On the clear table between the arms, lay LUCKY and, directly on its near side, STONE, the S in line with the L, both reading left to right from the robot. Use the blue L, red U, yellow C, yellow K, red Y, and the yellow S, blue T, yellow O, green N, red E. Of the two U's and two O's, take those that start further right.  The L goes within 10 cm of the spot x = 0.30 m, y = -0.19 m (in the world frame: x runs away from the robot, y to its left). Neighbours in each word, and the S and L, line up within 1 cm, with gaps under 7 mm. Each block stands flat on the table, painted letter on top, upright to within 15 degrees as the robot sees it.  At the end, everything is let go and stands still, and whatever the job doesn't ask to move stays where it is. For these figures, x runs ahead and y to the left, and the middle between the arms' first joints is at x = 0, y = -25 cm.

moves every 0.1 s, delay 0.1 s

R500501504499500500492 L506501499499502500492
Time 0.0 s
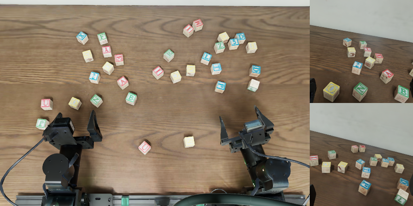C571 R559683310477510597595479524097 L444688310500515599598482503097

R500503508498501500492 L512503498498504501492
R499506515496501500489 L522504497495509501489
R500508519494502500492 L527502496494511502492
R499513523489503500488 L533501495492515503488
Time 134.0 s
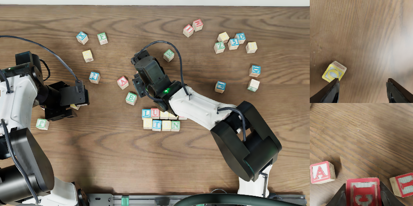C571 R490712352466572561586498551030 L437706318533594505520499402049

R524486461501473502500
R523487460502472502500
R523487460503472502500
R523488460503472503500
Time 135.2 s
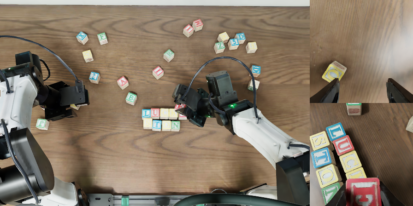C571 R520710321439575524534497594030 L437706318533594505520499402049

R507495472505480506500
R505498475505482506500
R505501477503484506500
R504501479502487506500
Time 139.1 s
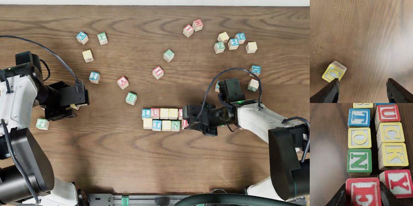C571 R526722311430571501499498600030 L437706318533594505520499402049

R496512499496500500500
R496511498496500500500
R496508499
R496506499
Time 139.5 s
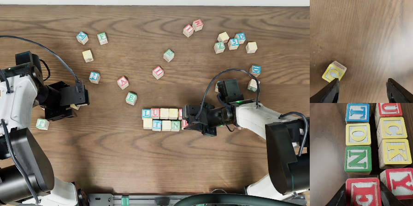C571 R526724311430571501500499600030 L437706318533594505520499402049

R496506498
R496506498
R496506498
R496505498
R497502499
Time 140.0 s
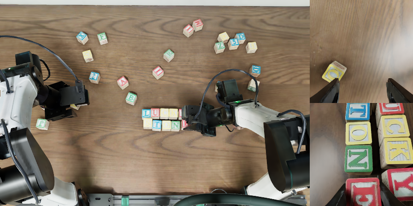C571 R525725311430572500500501600030 L437706318533594505520499402049

hold
hold
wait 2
R500501501
R500503502
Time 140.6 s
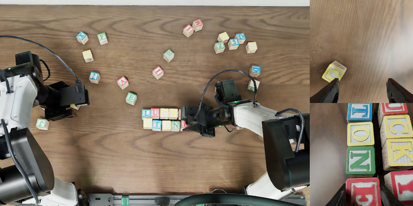C571 R525725311430571499500501600030 L437706318533594505520499402049

R500503501500500499508
R500502500
R500501501500500499514
R501501501500500499507
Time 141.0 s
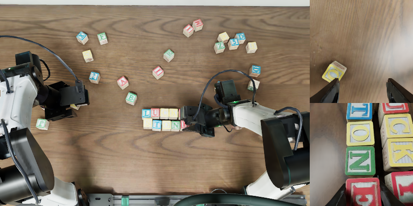C571 R525726311430571499500502600033 L437706318533594505520499402049

R501495502502500500500
R500489503503500500500
R500479504506500501500
R499468505508500501500
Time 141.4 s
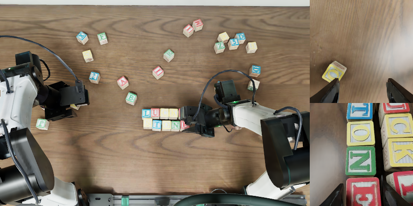C571 R524726311430571499500501600037 L437706318533594505520499402049

R499461505511500502500
R499459504511500502500
R504461503508500500500
R509464503504500499500
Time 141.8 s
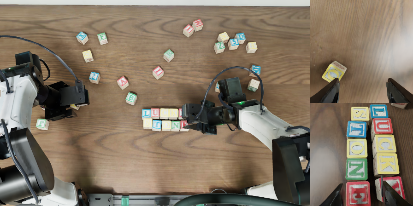C571 R524716311429570504500493600037 L437706318533594505520499402049

R520469511504501496500
R530472517506500494500
R539480519506500491506
R543487520507499487506
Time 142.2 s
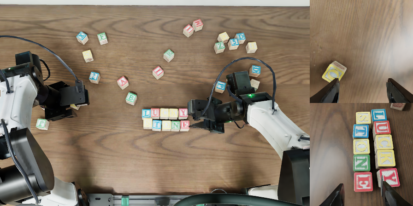C571 R529708311431572501501499600038 L437706318533594505520499402049

R545494519506499484506
R547499517503499482500
R548502515501498481500
R545502514501498481500
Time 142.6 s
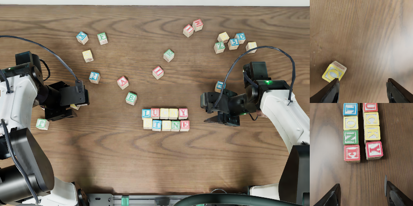C571 R541705315440580502501498600045 L437706318533594505520499402049

R538501511502498484500
R534501508502498485505
R531501507501498486505
R528500506500499487500
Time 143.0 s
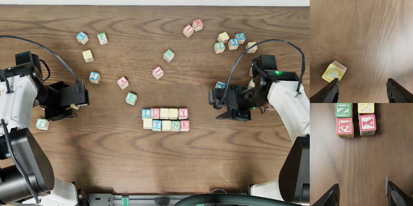C571 R550706318451587501500499600048 L437706318533594505520499402049

R525500505500499489500
R522499504500500490500
R521499504500500491500
R521499504499500491500
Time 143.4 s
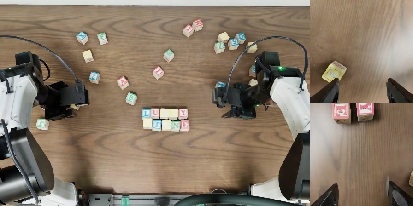C571 R554706319458591500499499600049 L437706318533594505520499402049

R519499504499500492500
R518499503500500493500
R518498503500500493500
R516498502500500494500
